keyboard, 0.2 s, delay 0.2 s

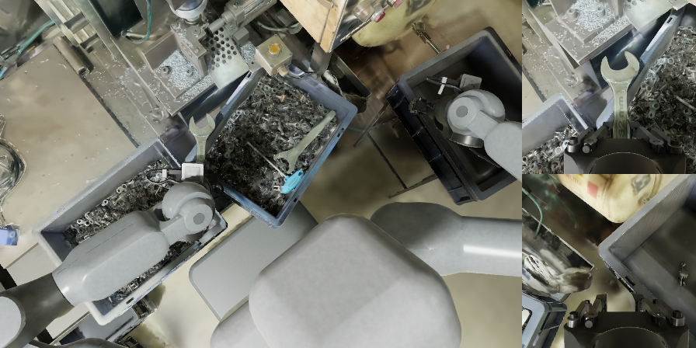R 406 1056 386, -3 92 39, 98 11 -19, 34. L -151 1036 234, -7 84 53, 100 10 -2, 21. Camera 1252, 0 98 19, 100 0 0

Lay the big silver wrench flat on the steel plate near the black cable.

R> a52 s8 q7 L> a58 r2 s4 k1 q4 l1 x21
